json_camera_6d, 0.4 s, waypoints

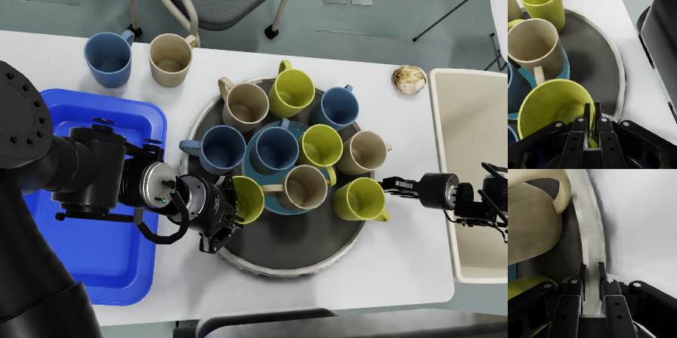R 289 43 952, -65 -2 76, 73 25 64, 15. L -31 94 725, 39 30 87, -20 95 -24, 8. Camera 874, 24 -21 -95
{"right": {"position": [0.289, 0.043, 0.952], "rotation": [0.202, -0.969, 0.145, 0.730, 0.248, 0.637], "gripper": 0.015}, "left": {"position": [-0.031, 0.094, 0.725], "rotation": [0.899, 0.078, -0.432, -0.199, 0.950, -0.243], "gripper": 0.008}}

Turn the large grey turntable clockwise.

{"right": {"position": [0.289, 0.043, 0.951], "rotation": [0.202, -0.969, 0.145, 0.730, 0.248, 0.637], "gripper": 0.014}, "left": {"position": [-0.037, 0.096, 0.742], "rotation": [0.895, 0.122, -0.429, -0.221, 0.957, -0.189], "gripper": 0.000}}
